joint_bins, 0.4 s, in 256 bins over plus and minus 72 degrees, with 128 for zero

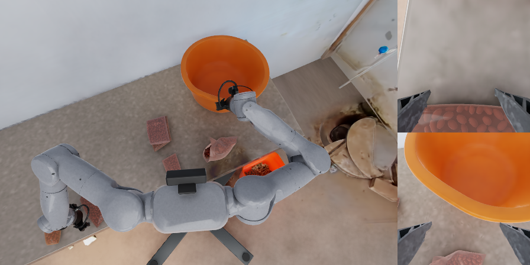R joints -36 -27 45 -122 145 48 -81, 445 -192 297, 52 10 -85, 15 -99 -2, 82. L joints -11 -37 140 -97 116 38 -15, 2 558 18, -1 1 -100, 79 61 0, 82. Camera -36 -33 1209, 35 -1 -94, -7 -100 -1

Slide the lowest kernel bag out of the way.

128 128 128 128 128 128 128 254 118 124 127 112 97 122 142 255
